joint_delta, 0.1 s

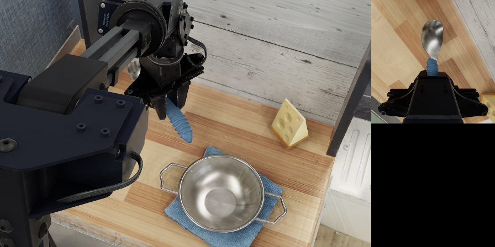R joints 9 17 12 1 59 -50, 337 54 62, 0 -2 -100, 84 -54 1, 18. Camera -9 -116 593, 51 22 -83, 39 -92 0

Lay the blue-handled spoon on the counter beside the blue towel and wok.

R492524503514478395482
